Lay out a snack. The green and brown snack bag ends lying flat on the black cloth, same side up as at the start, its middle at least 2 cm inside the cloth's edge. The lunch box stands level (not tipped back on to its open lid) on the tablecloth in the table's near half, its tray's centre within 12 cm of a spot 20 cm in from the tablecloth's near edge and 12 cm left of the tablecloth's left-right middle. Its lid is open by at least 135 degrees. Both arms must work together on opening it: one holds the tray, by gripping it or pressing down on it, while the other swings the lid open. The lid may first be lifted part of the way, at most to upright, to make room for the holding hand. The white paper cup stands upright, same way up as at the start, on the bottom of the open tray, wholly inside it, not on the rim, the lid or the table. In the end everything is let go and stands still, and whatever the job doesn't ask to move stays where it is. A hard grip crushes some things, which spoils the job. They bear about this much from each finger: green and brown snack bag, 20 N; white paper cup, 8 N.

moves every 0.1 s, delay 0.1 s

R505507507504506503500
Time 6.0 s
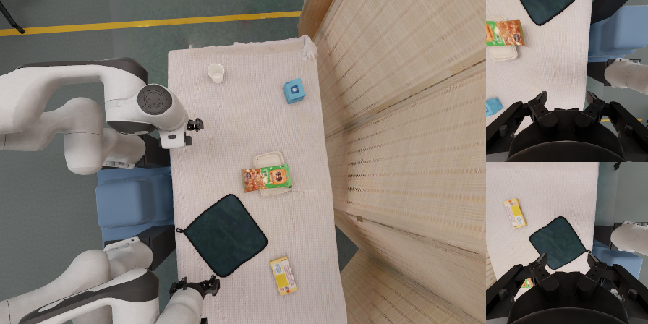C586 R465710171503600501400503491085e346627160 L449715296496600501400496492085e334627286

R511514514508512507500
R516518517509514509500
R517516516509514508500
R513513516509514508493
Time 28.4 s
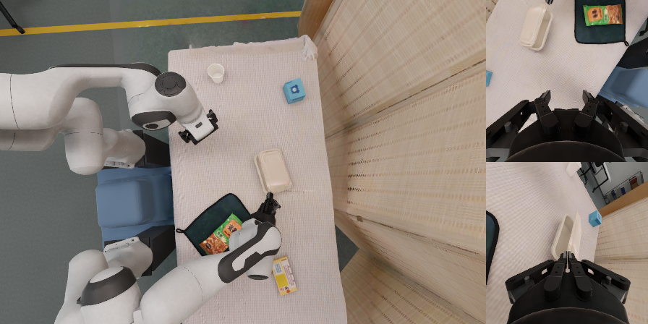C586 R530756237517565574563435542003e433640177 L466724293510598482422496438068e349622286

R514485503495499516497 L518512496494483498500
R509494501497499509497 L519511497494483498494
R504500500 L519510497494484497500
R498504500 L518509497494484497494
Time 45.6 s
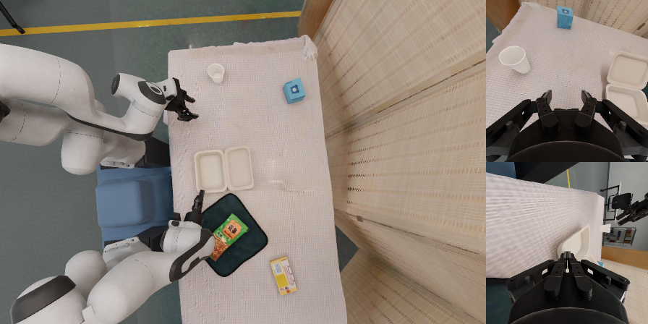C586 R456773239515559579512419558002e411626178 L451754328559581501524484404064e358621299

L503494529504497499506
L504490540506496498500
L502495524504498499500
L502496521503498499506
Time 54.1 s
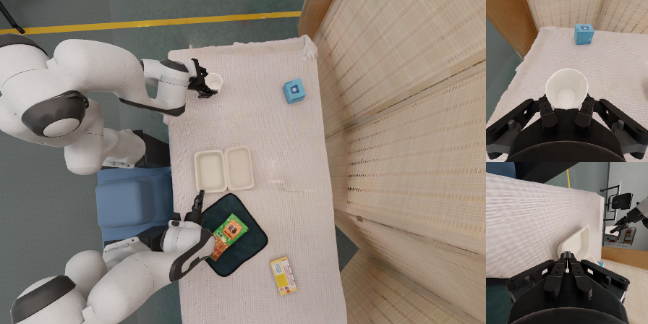C586 R456773239515559579512419558002e411626178 L471761356565574515522500402058e393624300

L496500461499509500500
L497499477500505499500
L498498481501505500500
L498499473501507500500
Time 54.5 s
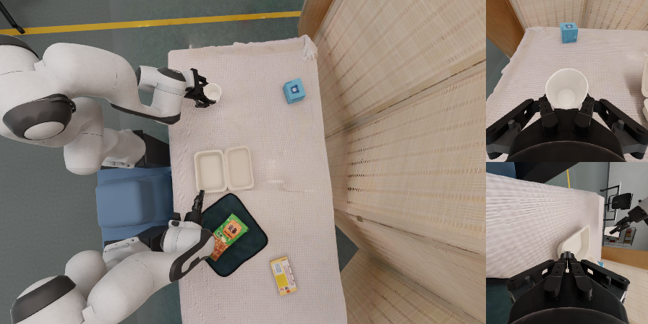C586 R456773239515559579512419558002e411626178 L470761344566574508512500401058e387622298

L497499460499509500500
L497499478500505500500
L497499482500505500500
L498499473501507500500
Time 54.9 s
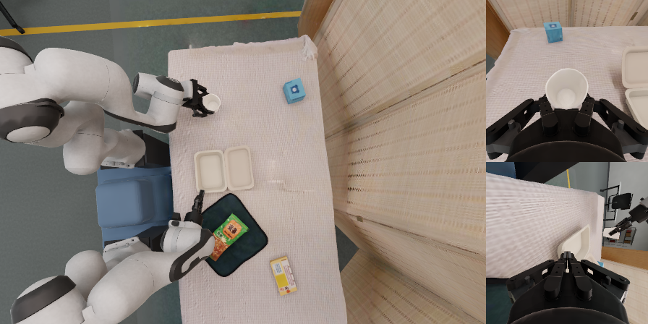C586 R456773239515559579512419558002e411626178 L469761333567575501502500400058e383621297

L497499460500509499500
L497499477500505499500
L497499481500505500500
L498499474500508500500
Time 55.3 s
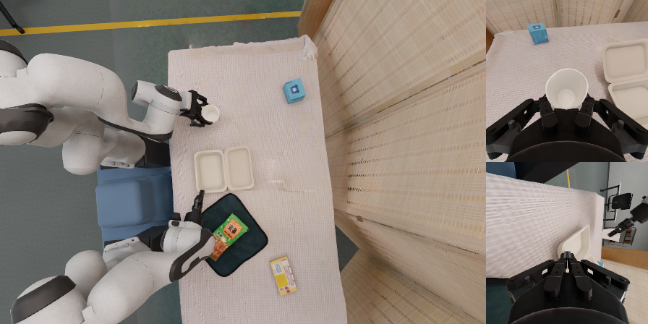C586 R456773239515559579512419558002e411626178 L468760321567574495492500400058e379620296

L497498461499509500500
L497499478500505500500
L498499481500505500500
L498499473500507500500
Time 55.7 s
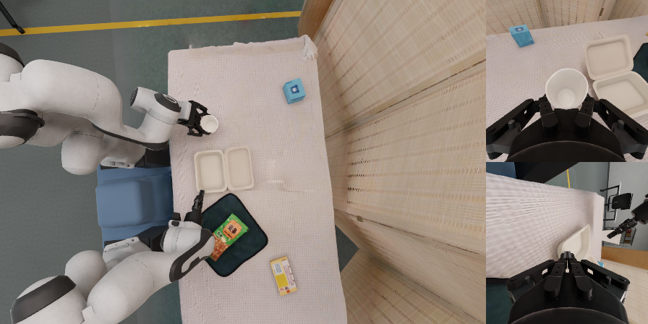C586 R456773239515559579512419558002e411626178 L467760310566574488482500402058e376620295

L496499461500509500500
L497499477500505500500
L498499481500505500500
L498499474500507500500
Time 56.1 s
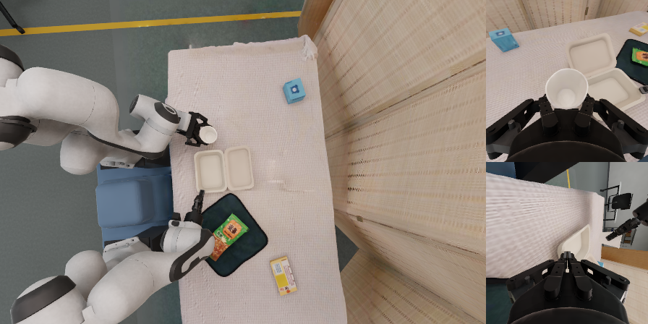C586 R456773239515559579512419558002e411626178 L466760298564575481472500404058e374620293

L497499461500509500500
L497499477500505500500
L498499480500504500500
L498499474500507499500
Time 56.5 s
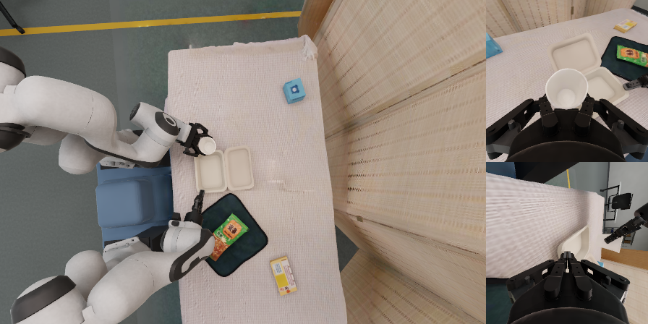C586 R456773239515559579512419558002e411626178 L465760286562575475462500407058e373620292

L496499461499509500500
L497500478500505500500
L498501481500505500500
L499502473500507499500
